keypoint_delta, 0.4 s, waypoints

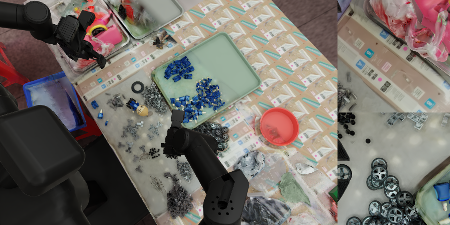R 25 1059 112, 0 100 0, 99 0 -16, 26. L -321 958 456, 2 100 -1, 96 -2 -29, 108. Camera 1117, 0 97 25, 100 0 0

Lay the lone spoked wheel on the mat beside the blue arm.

R481481507509500499487500504 L500500500500500500500500500
